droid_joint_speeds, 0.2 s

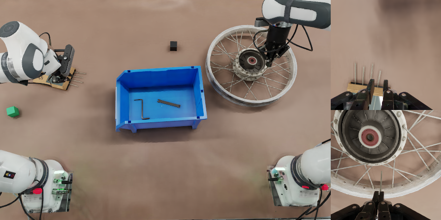R joints 5 10 5 -118 2 102 2, 434 -437 179, -45 -4 -89, 15 -99 -3, 2. L joints -17 -7 6 -153 -15 152 100, 417 443 120, 2 -9 -100, -99 13 -3, 16. Camera -81 4 1065, 33 1 -94, -1 -100 -1

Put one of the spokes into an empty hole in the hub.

[0.00, -0.01, 0.00, -0.01, 0.00, 0.00, 0.00, 1.00, 0.02, 0.30, 0.00, -0.04, 0.05, 0.38, 0.36, 0.82]
